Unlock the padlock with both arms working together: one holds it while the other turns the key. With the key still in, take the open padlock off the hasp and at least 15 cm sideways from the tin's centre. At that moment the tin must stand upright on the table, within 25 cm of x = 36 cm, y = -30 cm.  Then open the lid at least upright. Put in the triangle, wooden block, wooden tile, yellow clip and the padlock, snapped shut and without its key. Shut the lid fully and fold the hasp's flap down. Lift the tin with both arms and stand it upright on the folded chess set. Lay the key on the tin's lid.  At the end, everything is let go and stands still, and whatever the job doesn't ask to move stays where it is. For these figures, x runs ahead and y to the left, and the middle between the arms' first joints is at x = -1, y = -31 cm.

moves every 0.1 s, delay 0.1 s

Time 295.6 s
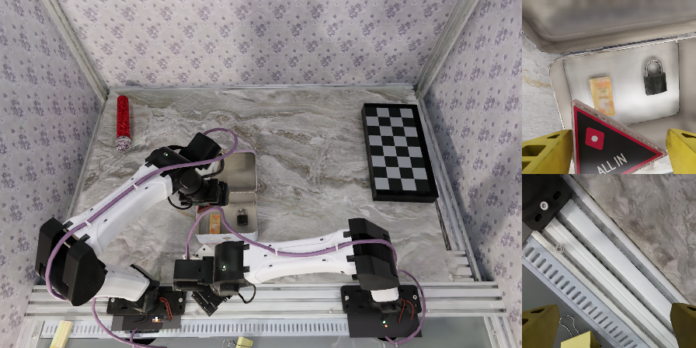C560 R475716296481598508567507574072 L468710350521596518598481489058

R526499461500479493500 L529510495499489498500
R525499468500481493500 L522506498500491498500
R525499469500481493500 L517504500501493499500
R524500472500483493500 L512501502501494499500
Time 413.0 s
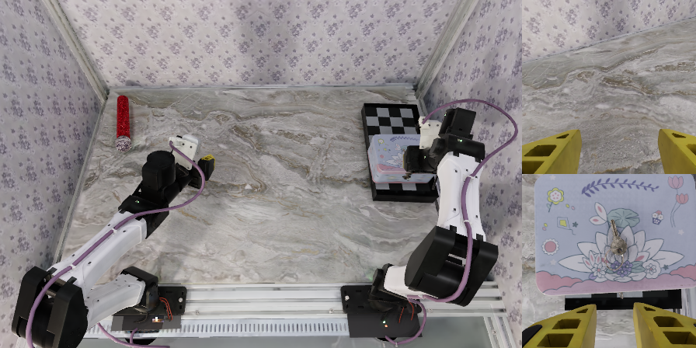C560 R604696374505586551600497495022 L460693379539536585591501458048

R501498497518504502500
R500503490516504502500
R500498495514503502500
R500496500514502502500
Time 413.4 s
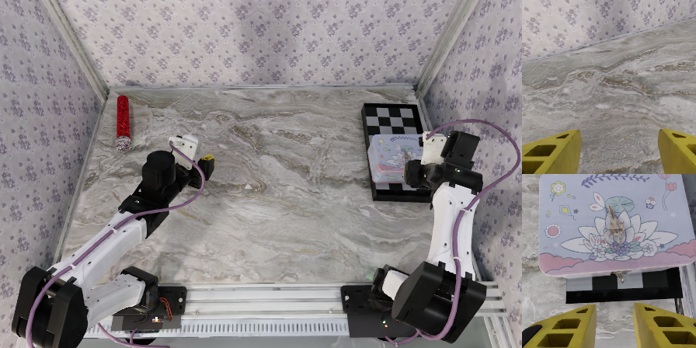C560 R604696368507580560600497492022 L460693379539536585591501458048

R501499501512502502500
R501502499510503502500
R501500500510502502500
R501499502509502502500
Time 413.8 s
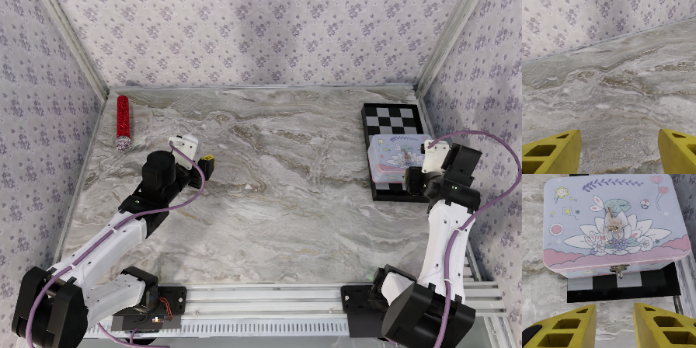C560 R603695364509573567599497490022 L460693379539536585591501458048

R501500502509502503500
R500501501509502503500
R501501502508502503500
R501501504507501502500
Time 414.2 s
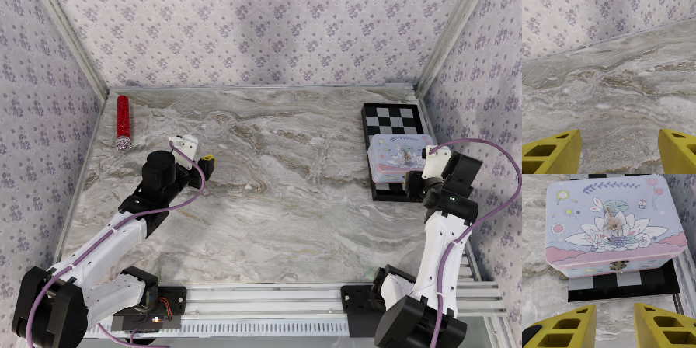C560 R603694361510570571599498488022 L460693379539536585591501458048

R502500508505500502500
R502502508504500503500
R503502508504501503500
R503502508504501502500
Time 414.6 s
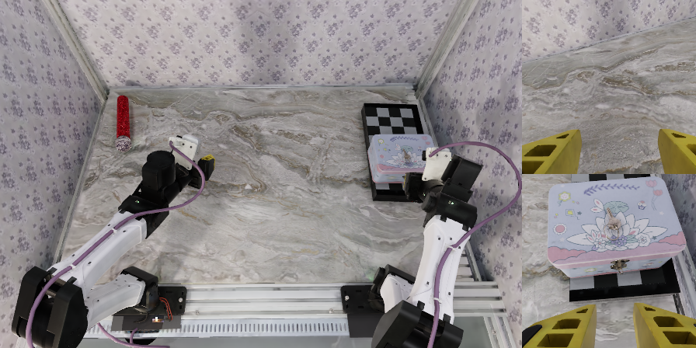C560 R603694361510568572599498488022 L460693379539536585591501458048

R502502508504501502500
R502502508504501502500
R502502508504501502500
R502502508504500502500
R502502508504500502500
R502501507503500502500
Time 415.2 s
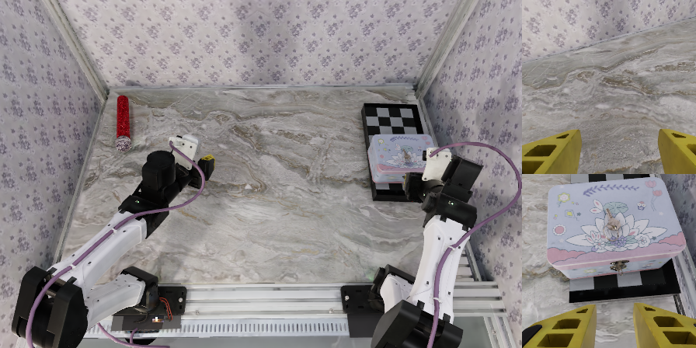C560 R603694361510568573599498487022 L460693379539536585591501458048

R503501507503501502500
R503501506503501502500
R503501506503501502500
R503501506503500502500
R502501506503500501500
R502502506
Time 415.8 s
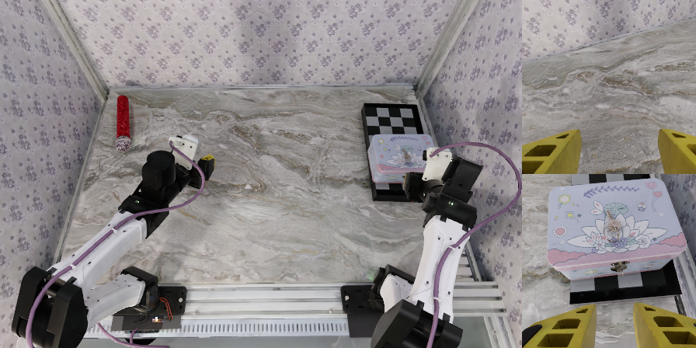C560 R603694361510568573599499487022 L460693379539536585591501458048

R502502506
R502502506
R502501506
R502501506
R502501506
R502501506
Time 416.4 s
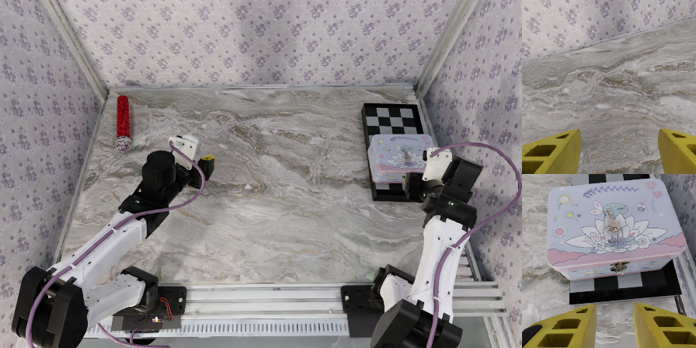C560 R603694361510567573599499487022 L460693379539536585591501458048

R501501505
R501501504
R501501502
R501501502
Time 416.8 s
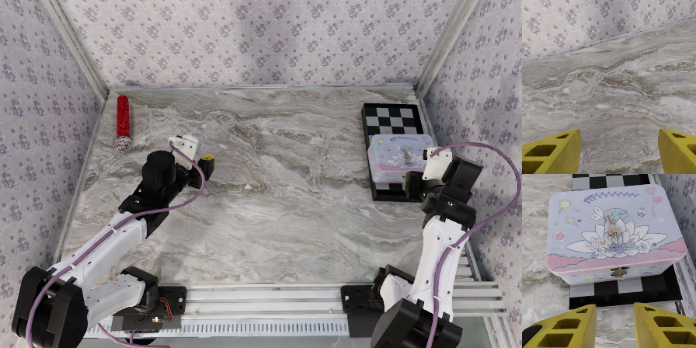C560 R603694362510566575599499488022 L460693379539536585591501458048

R501502501
R501502501
R501502501
R500502501
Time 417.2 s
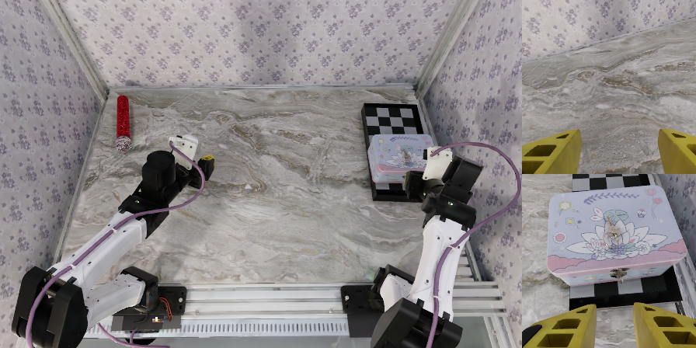C560 R603694363510565575599499488022 L460693379539536585591501458048

R501502501
R501502500
R500502500
R500502500
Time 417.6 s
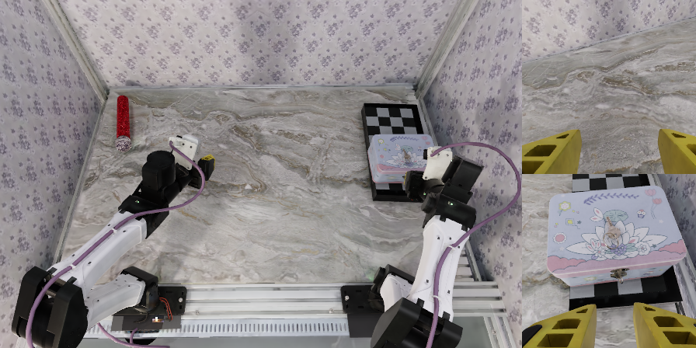C560 R603694363510565575599499488022 L460693379539536585591501458048

R500502500
R500502500
R500502500
R500502500
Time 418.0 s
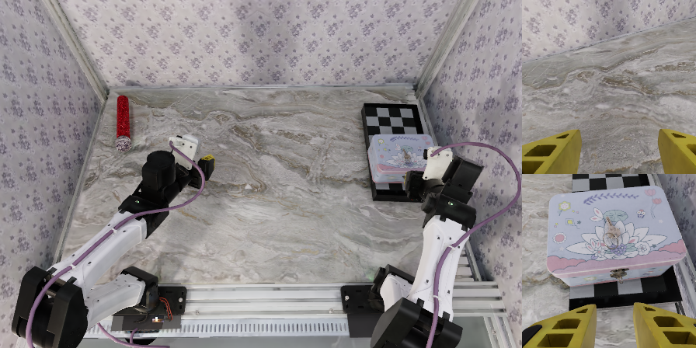C560 R603694363510565575599499488022 L460693379539536585591501458048

R500502500
done
